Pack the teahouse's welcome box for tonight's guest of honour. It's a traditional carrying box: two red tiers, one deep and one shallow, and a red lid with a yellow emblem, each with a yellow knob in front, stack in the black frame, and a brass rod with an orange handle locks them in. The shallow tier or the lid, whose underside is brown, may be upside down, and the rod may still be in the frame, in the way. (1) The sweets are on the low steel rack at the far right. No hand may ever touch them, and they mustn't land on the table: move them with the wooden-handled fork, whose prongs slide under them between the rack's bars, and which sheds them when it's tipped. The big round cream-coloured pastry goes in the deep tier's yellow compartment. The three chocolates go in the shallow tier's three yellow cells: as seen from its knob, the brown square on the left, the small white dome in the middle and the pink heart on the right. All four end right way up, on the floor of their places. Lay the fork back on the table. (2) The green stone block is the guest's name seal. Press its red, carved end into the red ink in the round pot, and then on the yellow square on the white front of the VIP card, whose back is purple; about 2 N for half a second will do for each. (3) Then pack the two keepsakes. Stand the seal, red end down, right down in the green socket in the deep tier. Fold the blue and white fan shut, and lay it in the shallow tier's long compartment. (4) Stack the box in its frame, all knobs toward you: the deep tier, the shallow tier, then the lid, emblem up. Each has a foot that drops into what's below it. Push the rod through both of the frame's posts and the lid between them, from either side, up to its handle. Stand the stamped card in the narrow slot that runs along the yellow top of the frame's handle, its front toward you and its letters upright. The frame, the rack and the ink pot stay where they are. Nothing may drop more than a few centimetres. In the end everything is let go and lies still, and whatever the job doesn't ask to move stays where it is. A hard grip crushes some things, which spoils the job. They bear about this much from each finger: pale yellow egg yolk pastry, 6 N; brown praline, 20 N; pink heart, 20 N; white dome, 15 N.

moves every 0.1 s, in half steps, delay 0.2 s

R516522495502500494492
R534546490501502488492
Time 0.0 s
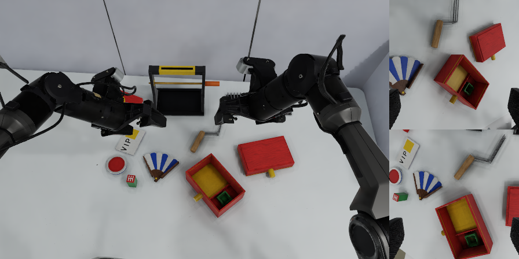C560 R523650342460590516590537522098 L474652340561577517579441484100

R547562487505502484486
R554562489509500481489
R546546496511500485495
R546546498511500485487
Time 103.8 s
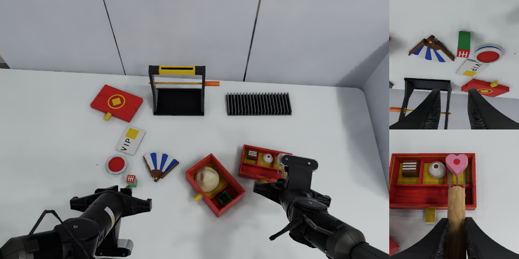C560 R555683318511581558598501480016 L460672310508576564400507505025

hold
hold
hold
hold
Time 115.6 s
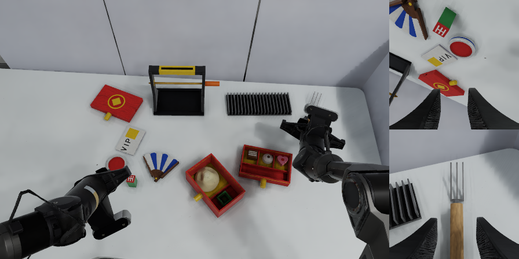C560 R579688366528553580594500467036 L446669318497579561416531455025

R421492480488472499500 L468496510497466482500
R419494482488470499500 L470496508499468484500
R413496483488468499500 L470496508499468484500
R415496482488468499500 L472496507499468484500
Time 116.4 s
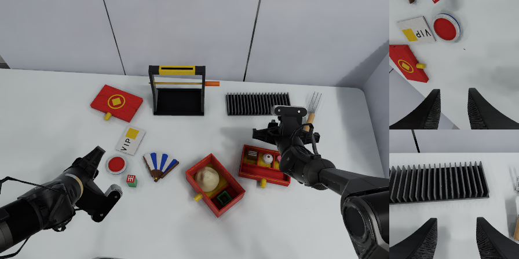C560 R553685362503561579600497499036 L436669320489582556443542429025

R407490481490464497500 L470496504499466482500
R413490481492466496500 L472496503499468484500
R413492479492466496500 L472496503501466482500
R411492475492464496500 L470496504501464482500
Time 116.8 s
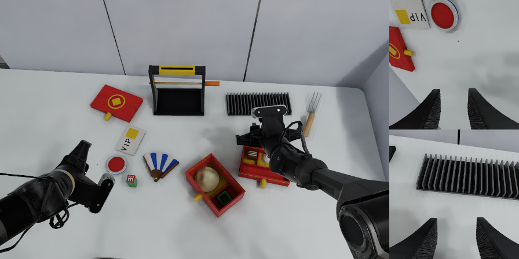C560 R541684360492565576599496515036 L432668321487583554457544421025

R417492476492466496500 L472496501501468484500
R414494472492464496500 L472496501501466482500
R410496471492462496500 L470496502501464482500
R418496470492466496500 L474496501501468484500
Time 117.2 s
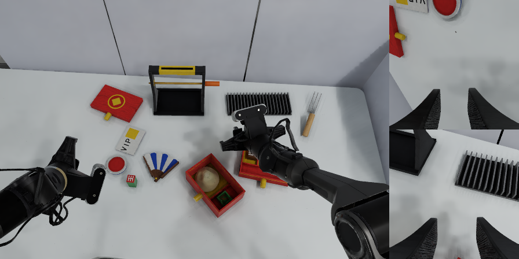C560 R529684357480568571595495531036 L427668321484584552475547416025

R418498466492466496500 L474496499501466484500
R416502462490466497500 L472496499501464482500
R424504466492468498500 L474496499501468484500
R424506462492466496500 L474496499503466482500
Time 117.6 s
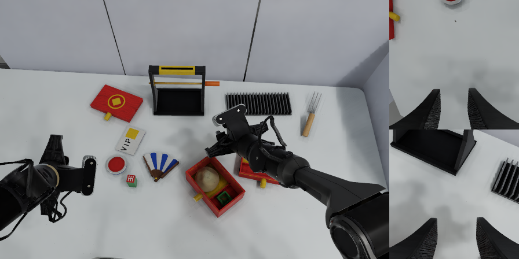C560 R515682353468570563586494550036 L422668321482586548496548412025

R420508458492462496500 L472496499503464482500
R428508462492466498500 L476496499503468484500
R424508458492464498500 L476496499503468484500
R419508454490462499500 L474496497503464482500
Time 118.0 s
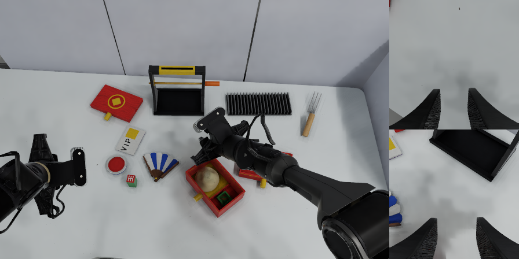C560 R504682349459573555576494565036 L417668321480587545515548414025

R430506458492466496500 L478496497503468484500
R427506452492464496500 L476494497503466484500
R423508448492462496500 L474496497505464482500
R435508453492466496500 L478496499505468484500
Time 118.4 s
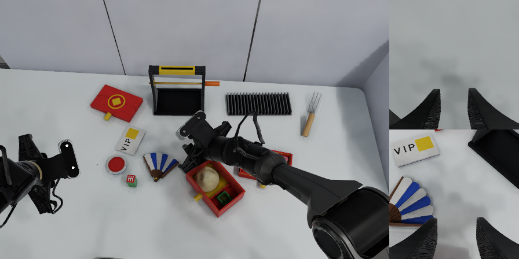C560 R493683344451575545563495577036 L413668320479588543533547418025

R431508450494464496500 L478496497505466484500
R427508446494460494500 L474496497505462482500
R439508453494466496500 L478494497505468484500
R437508447494462496500 L478496495505466484500
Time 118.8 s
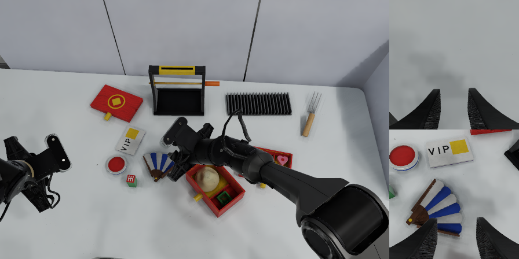C560 R483683339446576536551496586036 L409668319479589541549546426025

R433510443494458496500 L476496495505462482500
R443508451494466496500 L480496497503470486500
R441512449494464496500 L478496495505466484500
R437514449494458496500 L474496493505462482500
